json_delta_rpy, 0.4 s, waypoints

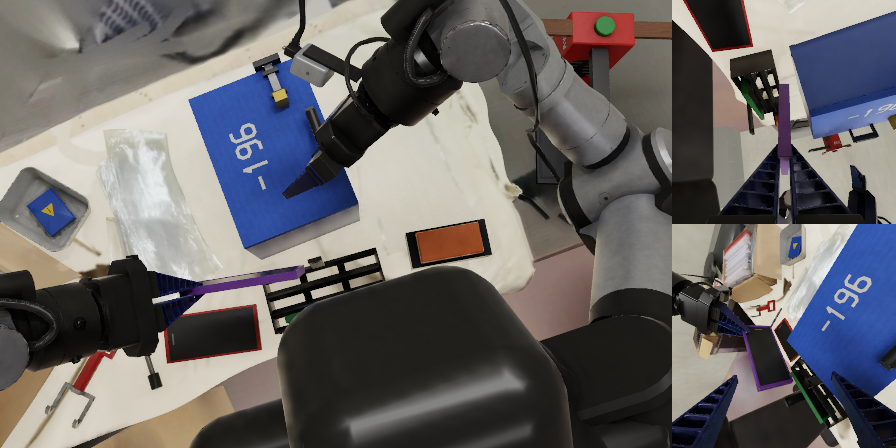R 335 -14 272, -12 75 -65, 53 -51 -68, 96. L 243 167 194, 5 -69 -72, 97 -13 19, 11. Camera 125 9 1110, 16 -5 -99, -30 -95 0

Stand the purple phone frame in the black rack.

{"right": {"position": {"x": 0.1, "y": 0.0, "z": -0.2}, "rotation": {"roll": -0.1, "pitch": -0.1, "yaw": 0.0}, "grip": 0.94}, "left": {"position": {"x": -28.9, "y": 4.9, "z": -44.4}, "rotation": {"roll": 4.3, "pitch": 8.3, "yaw": 5.4}, "grip": 0.00}}
